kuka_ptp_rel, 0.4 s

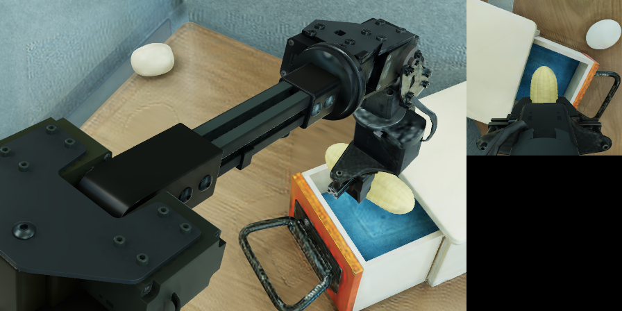R joints -6 16 1 -2 65 94, 368 -43 117, 9 -2 -100, -98 19 -9, 29. Camera 4 -148 602, 51 35 -79, 56 -83 0

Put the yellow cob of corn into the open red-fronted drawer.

PTP_REL {A1 -1.10, A2 0.71, A3 2.35, A4 -0.32, A5 -3.75, A6 0.83}
GRIP(0.0)
